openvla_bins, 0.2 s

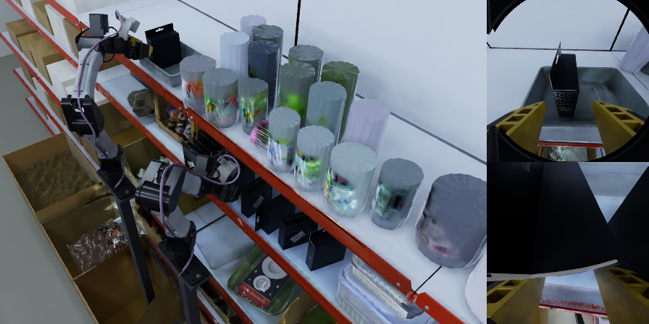R -46 92 1489, 56 9 83, 72 44 -53, 64. L -359 -422 1510, 73 -17 67, 66 47 -59, 68. Camera 1118, 0 -75 -67

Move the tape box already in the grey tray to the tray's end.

131 128 132 129 128 127 171 134 125 140 127 128 127 183
